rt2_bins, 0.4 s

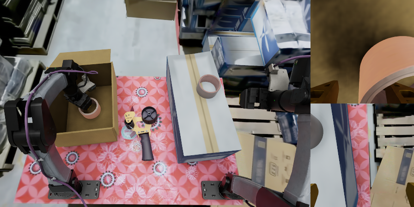R 271 -356 303, 46 1 -89, -3 -100 -2, 93. L 371 332 39, 0 0 -100, -50 -87 0, 46. Camera -7 2 850, 43 -2 -90, 0 -100 2

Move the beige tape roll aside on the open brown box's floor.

0 128 128 128 128 128 128 0 129 128 128 128 127 128 142
